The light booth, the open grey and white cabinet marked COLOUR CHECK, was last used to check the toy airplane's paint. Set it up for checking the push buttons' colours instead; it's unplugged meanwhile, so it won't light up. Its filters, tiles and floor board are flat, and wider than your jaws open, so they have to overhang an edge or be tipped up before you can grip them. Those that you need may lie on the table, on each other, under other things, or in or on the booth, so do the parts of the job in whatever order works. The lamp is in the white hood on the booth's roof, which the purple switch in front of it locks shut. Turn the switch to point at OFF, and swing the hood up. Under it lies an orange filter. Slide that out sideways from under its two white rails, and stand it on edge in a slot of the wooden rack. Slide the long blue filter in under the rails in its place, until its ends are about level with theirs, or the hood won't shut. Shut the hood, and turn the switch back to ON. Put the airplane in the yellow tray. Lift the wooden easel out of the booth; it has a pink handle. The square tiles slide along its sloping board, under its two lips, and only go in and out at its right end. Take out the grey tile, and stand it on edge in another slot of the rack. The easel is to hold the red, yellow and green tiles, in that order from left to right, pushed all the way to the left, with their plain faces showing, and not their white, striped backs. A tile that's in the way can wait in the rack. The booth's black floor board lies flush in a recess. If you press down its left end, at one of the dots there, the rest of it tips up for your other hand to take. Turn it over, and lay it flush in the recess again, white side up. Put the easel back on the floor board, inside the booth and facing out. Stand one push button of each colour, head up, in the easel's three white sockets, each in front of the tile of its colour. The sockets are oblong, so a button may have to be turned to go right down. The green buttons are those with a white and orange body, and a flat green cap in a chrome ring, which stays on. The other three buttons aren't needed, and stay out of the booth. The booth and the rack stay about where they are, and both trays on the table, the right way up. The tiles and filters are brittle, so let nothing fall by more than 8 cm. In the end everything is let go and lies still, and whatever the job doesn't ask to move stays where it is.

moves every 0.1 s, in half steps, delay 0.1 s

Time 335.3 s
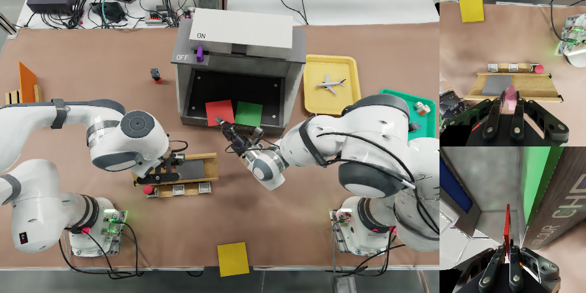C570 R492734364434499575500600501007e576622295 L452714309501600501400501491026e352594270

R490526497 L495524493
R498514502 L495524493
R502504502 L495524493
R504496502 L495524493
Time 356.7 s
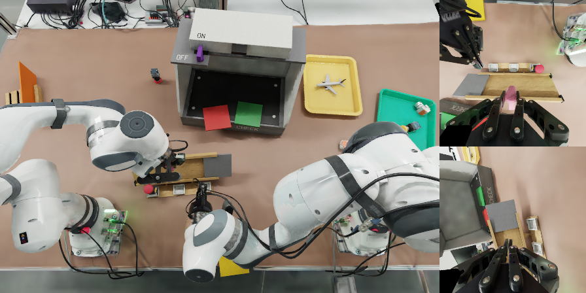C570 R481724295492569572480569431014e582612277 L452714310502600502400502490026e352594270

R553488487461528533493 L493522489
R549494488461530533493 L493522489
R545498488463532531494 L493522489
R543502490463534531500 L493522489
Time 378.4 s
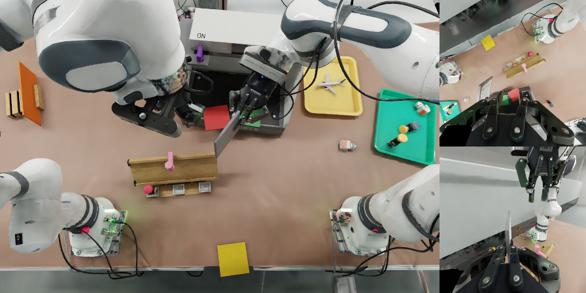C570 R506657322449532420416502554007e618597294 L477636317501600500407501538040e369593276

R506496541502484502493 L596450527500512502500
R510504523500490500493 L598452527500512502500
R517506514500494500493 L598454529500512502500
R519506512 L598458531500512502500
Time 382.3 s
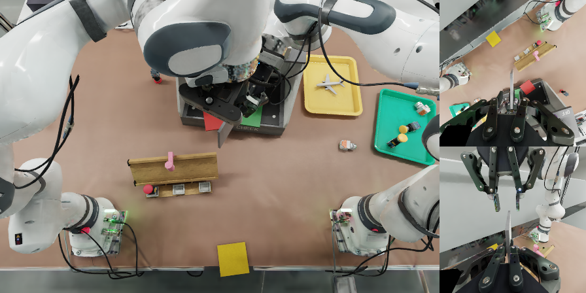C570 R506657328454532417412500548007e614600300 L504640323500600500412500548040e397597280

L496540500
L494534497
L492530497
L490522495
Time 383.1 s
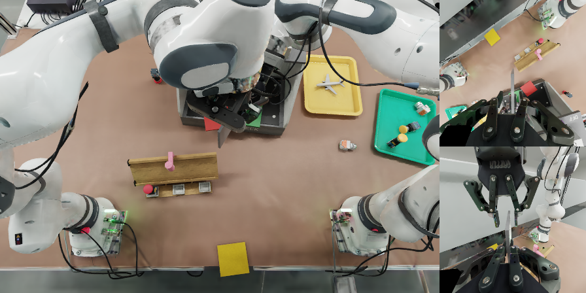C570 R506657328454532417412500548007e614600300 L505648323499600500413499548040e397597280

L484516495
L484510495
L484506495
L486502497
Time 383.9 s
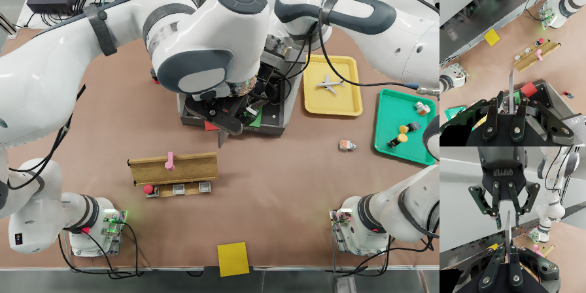C570 R506657328454532417413500549007e614600300 L503650322499600499413500549040e395596280

hold
hold
L502502502
L504502502
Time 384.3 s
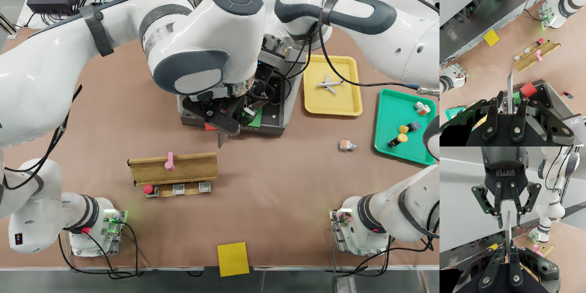C570 R506657328454532417413500549007e614600300 L503650322499600500413500549040e394596280

hold
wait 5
L504500500498500500460
L504500500498500500460
L504500500498500500461
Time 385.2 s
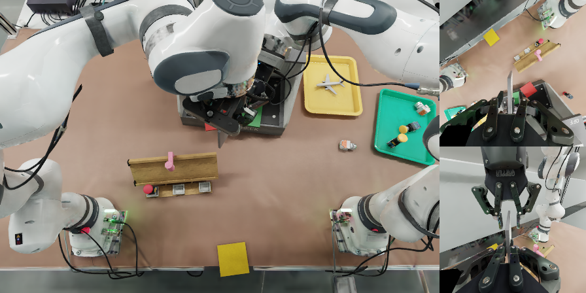C570 R506657328454532417413500549007e614600300 L503650323499600500413500548017e394596280

L504500500498500500476
L502498500498500500491
L500498500498500500493
L500498500498500500493
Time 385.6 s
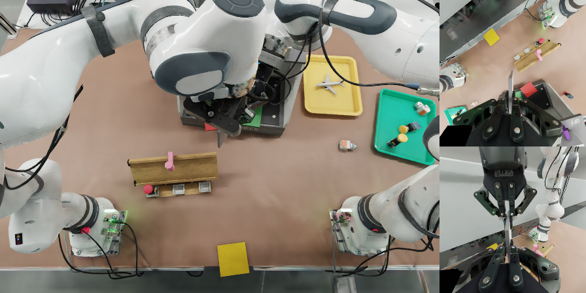C570 R506657328454533418413500549007e614600300 L503650323499600499412500548007e394596280

L500498500498500500493
hold
hold
hold
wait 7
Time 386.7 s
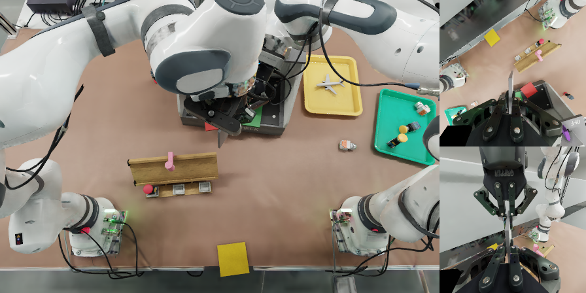C570 R506657328454532417413500549007e614600300 L503650322499600499412500548007e394596280

R500498500500498500535
R500498500500498500535
R500498500500498500535
R495500506502500500522
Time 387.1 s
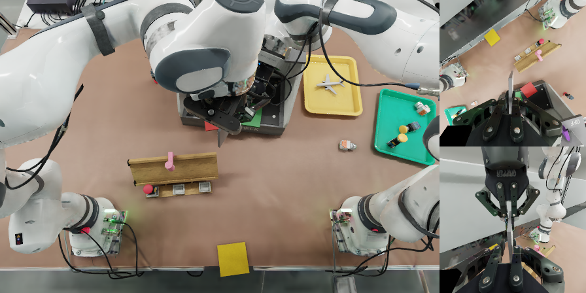C570 R507657327455532416412501548037e614600300 L503650324500600499412500548007e394596280

R495502508502502500510 L501500492
R495502508 L501500490
R497502508 L501500490
R497502508 L501500492
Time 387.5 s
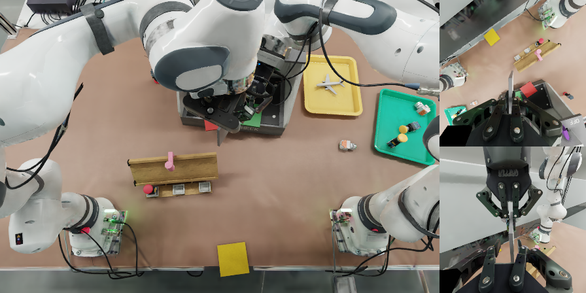C570 R507657327455532417412500548042e614600300 L503650324500600499412500548007e394596280

R497504508 L501500494
R497504506 L500500496
R497504506
R500504504
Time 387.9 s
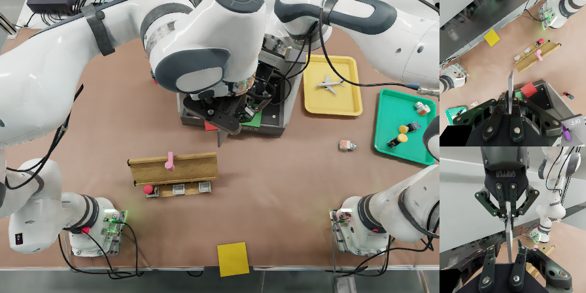C570 R506657327454532417412500548042e614600300 L503650323499600499413500549007e394596280

R510494521
R521488538
R521486538
R527486541
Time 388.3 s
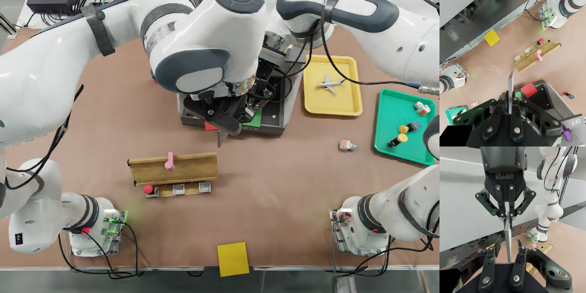C570 R508655332452533419414499550042e614600301 L503650323499600499413500549007e394596280

R525488536
R523492532498494498500
R519496530498494498500
R514500521496494498500
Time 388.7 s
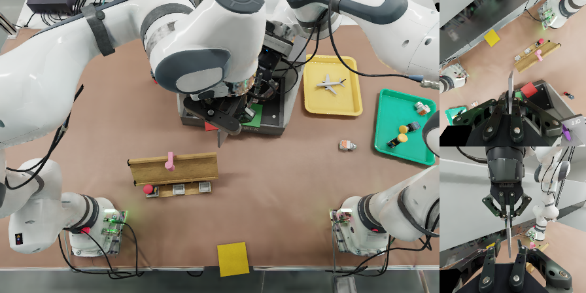C570 R511652337451533419414498551042e615600302 L503650323499600499413500549007e394596280

R513502517496492498500
R513502515496492498500
R513502517498494496500
R515500517498494496500
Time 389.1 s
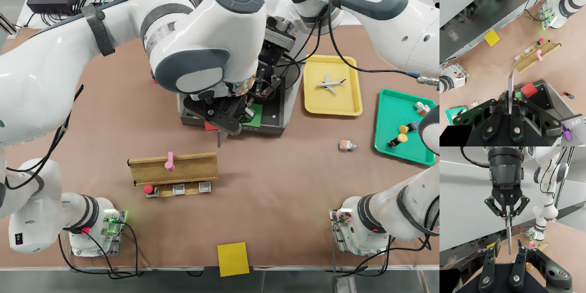C570 R512652339452533419414499551042e615601304 L503650323499600499413500549007e394596280

R515498517498494498500
R513500513498494498500
R511502509498494498500
R508506505498494498500
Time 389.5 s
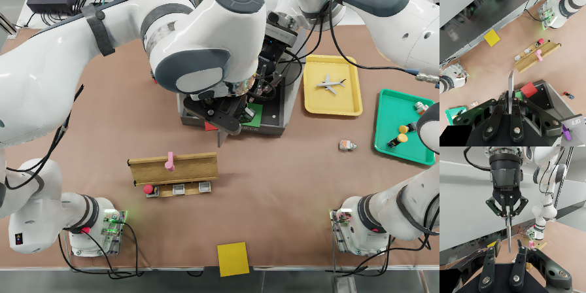C570 R513651341452533419414499551042e615601304 L503650323499600499413500549007e394596280

R508506503498494498500
R506506503498494498500
R506506501498494498500
R506506503498494498500
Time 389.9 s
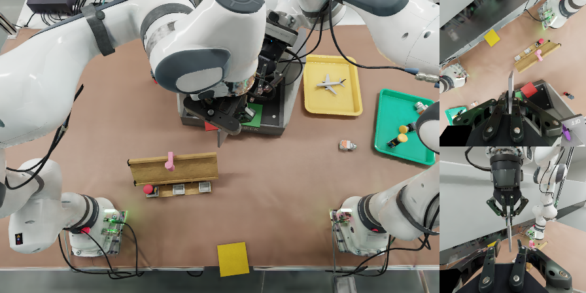C570 R514651341453533418413499549042e614602305 L503650323499600499413500549007e394596280

R504504502
hold
hold
hold
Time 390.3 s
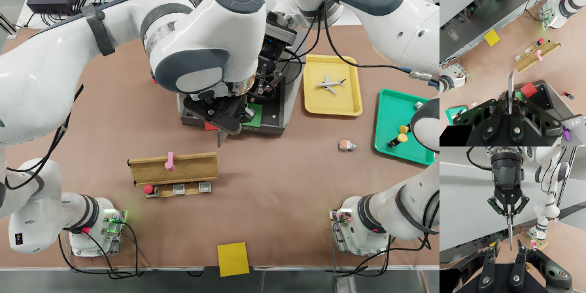C570 R514652341455532417412500548042e613603307 L503650323499600499413500549007e394596280

hold
hold
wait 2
R507502495512494499500 L475506514502488500493
R511504491522488498500 L451510528504478500493
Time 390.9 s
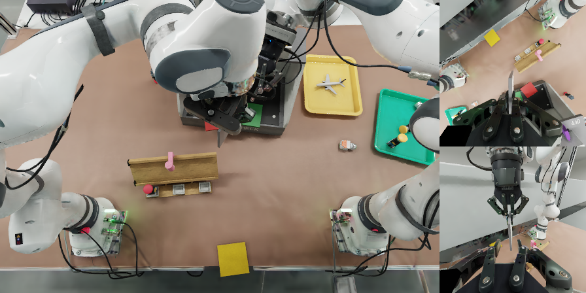C570 R514652341455533417412501548042e613603306 L503650323499600499412500547007e393595280

R515504485534480499500 L428516542504468500493
R514502477544474502500 L413518548506466499493
R512502475546472502500 L409520550506464497493
R510502475544474504500 L407520548506462497493
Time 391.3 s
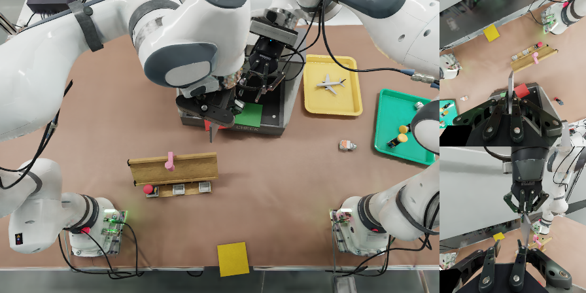C570 R518654340466549420407496537042e613602305 L493652330497600500405497531007e388594280

R510504479544474504500 L408524546507460495493
R510508483544474504500 L410524544509460495493
R510508483544474506500 L412526544509460495493
R508508483542476506500 L410526542508458497493
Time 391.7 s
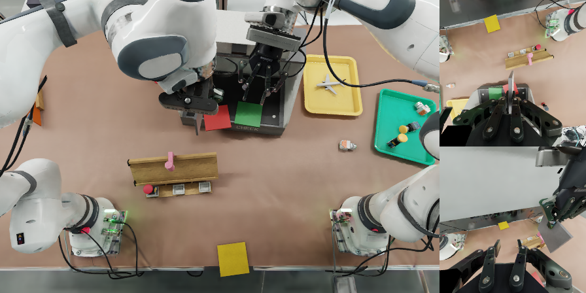C570 R521654338477565428403492523042e614600300 L480655337497600502401497510007e378593279

R508508483544474506500 L410526540508458497493
R510508481544474506500 L412526540508456497493
R512510479546472504500 L412526540509456495493
R516512475548470504500 L412524540509456495493
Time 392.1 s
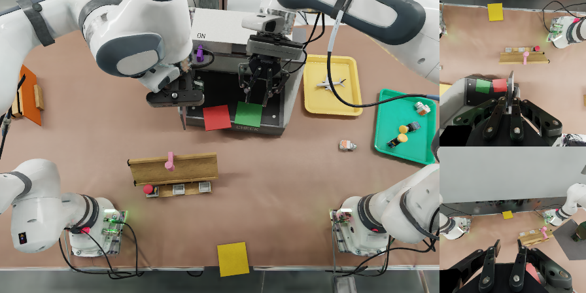C570 R523655338488581443401490507042e616597294 L465659343495600503401496483007e368592277

R519514472548468504500 L410524538510456495493
R523516470548468504500 L408524538510454497493
R523516470544470506500 L408522536510454497493
R523516470540472506500 L409522534510454497493
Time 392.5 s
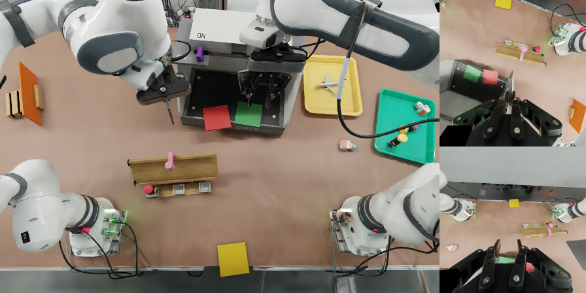C570 R524655336495591460401491493042e619595288 L454662348494600504407496463007e362593275

R525518472540470504500 L409522534510454497493
R526518474544468504500 L409522534510452497493
R524518474542468504500 L409520534510452497493
R523518472540470504500 L407518534512452497493
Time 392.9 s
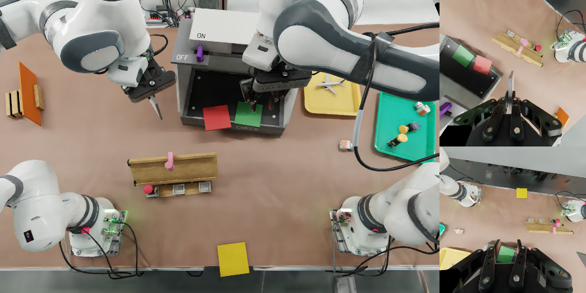C570 R527656334500598481403496478042e625593280 L438666354492600504422496438007e356594271

R520524474540468502500 L407518532512454497493
R518532478542466500500 L407516530512454497493
R509550485543462496500 L407516530512454497493e472510451
R501566488543460494500 L405514530512454499493e476510452
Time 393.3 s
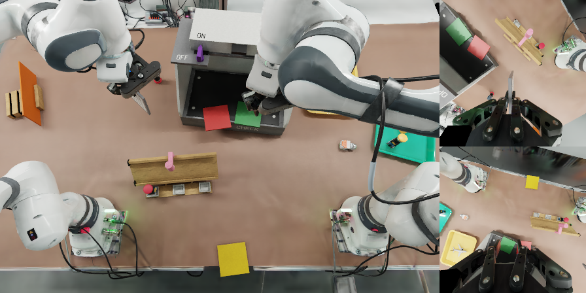C570 R528659334503600500406503466042e629592274 L426669357490599505437497422007e352595268

R495578493541460490500 L405512530512454499493
R490584495541458488500 L405512530512454501493
R490578497537460489500 L407510528512456501493
R490570495533464491500 L407510528514456501493
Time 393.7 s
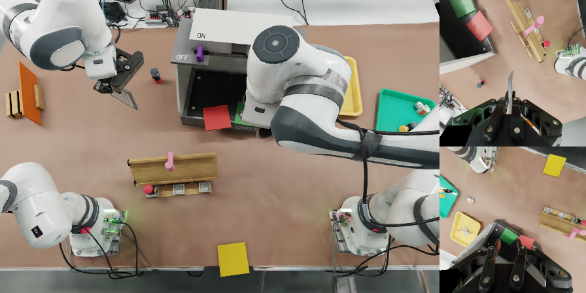C570 R526670335509597524415520451042e630592271 L410672362487599504460499408007e350596263

R488568497533464489495 L405510530514456501493
R486570499535464489495 L403508527514456499493
R482578496537464487494 L403508527512456499493
R478586494539462487500 L403506527512458501493
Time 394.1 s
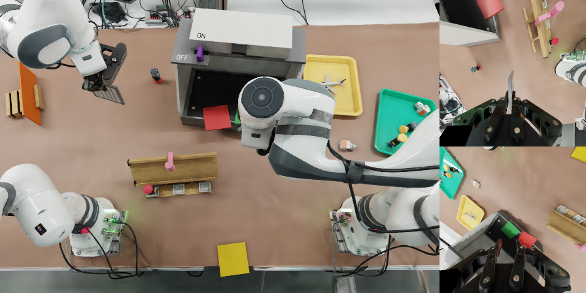C570 R525677337510590541424534445037e629593270 L398674365485599504480501402007e349596261

R476590494539462485500 L403506527514458501493
R474592494537462485500 L403506527514458501493
R477586492533464487500 L403506527514460501493
R479580492529468489500 L403506527514460503493
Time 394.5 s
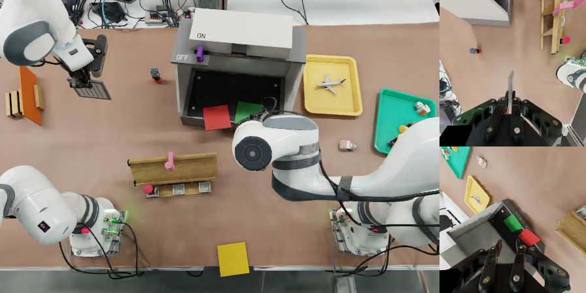C570 R521689339507577564438554442035e625593271 L382676369483599503505504400007e349596258

R479580492529468487500 L403504527514460503493
R478580494529466487500 L403504527512460503493
R479582492529466485500 L403504527512462503493
R481584490527466484500 L401506529512462503493
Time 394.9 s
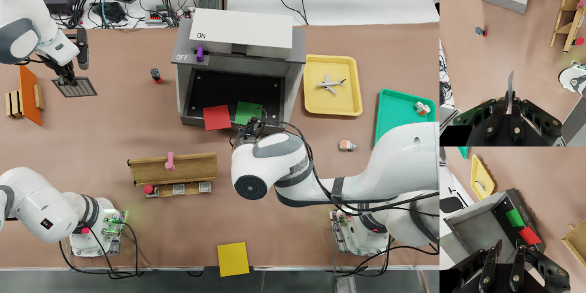C570 R517698341501563578451568446035e618594275 L368677372482598502525507404007e349597257

R481584488527468484495 L401506533512462505493
R485582489529468485495 L400508535512462505493
R485582489532470483495 L400508537509462507493
R487584487532468483500 L400508539509462507493
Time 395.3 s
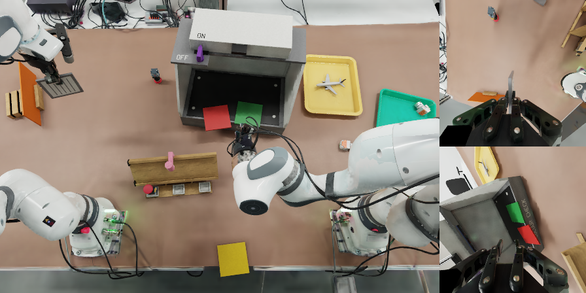C570 R514707342492549587463580452030e609597281 L354679374482598502544510411007e350596257

R487584485532470483500 L398506541509462509493
R489582485530470483500 L396504543509462509493
R489582485532470481500 L396504543509462509493
R487584487534468481500 L394504545509462509493
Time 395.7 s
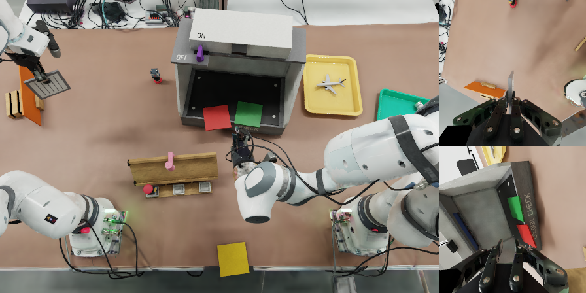C570 R510716343482533593475590463030e599603287 L341682377480598502560513421007e352595259

R491582487532470481500 L394504545507462509493e540486552
R493582487530472483500 L392504543507462509493
R493582489532470481500 L392506543507464509493
R491584489534468481500 L396510543507464507493
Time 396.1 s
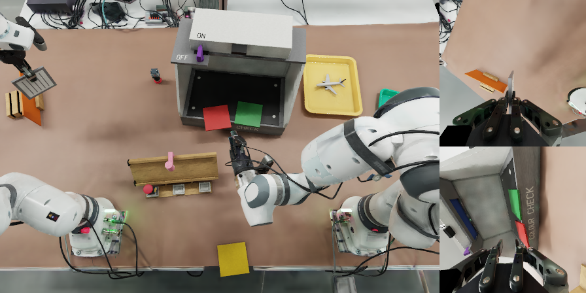C570 R507726344470517594486596478030e587611292 L326684381477597501573517434007e355594265

R491588489536468479500 L400512541508464505493
R491592489538468479500 L402514541508462505493
R483582507532472481500 L404516542508462503493
R474572524526478482500 L404516544508462501493
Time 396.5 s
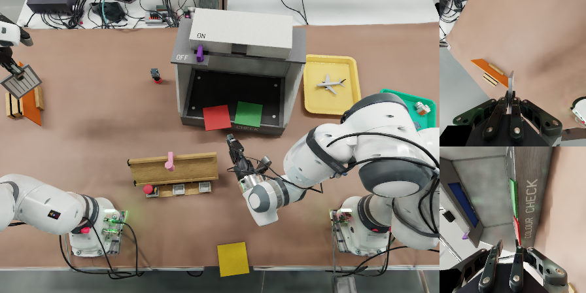C570 R504736346457503590495600495030e577621296 L311686384475597499584521449007e357594273

R468548539515486487500 L404520544508462501493
R470528545509492491500 L402522543508462501493
R479516528505496490500 L400524541508462503493
R491514507501498490500 L400526541508462503493
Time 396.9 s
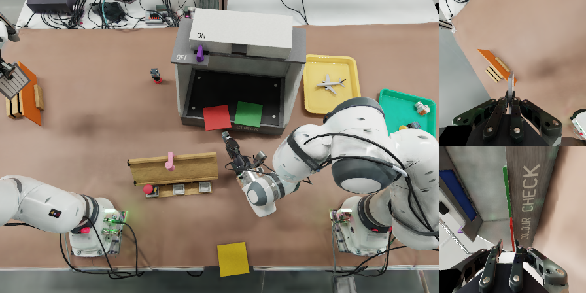C570 R499739353454497589495600501030e573627298 L300690387476597498591522464007e359594282

R501518492499498488500 L400530541508462503493
R505522484497496486500 L400532541506464503493
R507522485497496486500 L398536541506464503493
R507522485497496486500 L396538541506464505493
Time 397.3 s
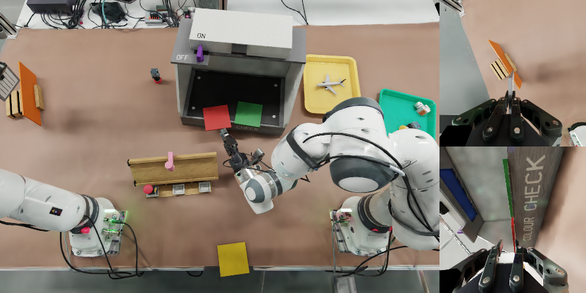C570 R498739354454498589495600500030e572628298 L287694389477597496596522482007e362596294

R507516487499498490500 L396542541506464505493
R509510489501498492500 L396546539508464505493
R509504493 L398550537508464503493
R508502497 L398552535508464503493
